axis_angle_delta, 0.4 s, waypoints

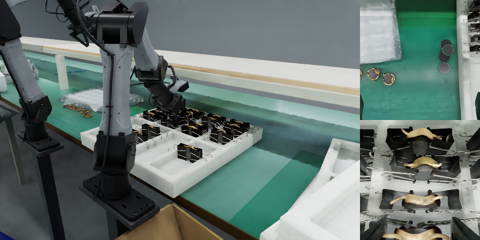R 409 -51 80, 68 0 -74, 1 -100 0, 56. L 273 270 323, 49 -2 -87, 0 -100 2, 98. Camera -288 -689 400, 70 63 -35, 67 -74 0

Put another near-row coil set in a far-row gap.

right position: -0.8 0.5 -1.4; rotation: 0.49 0.76 0.42 2.7; gripper: 4.6
left position: 0.0 0.0 0.0; rotation: -0.17 -0.97 -0.17 0.1
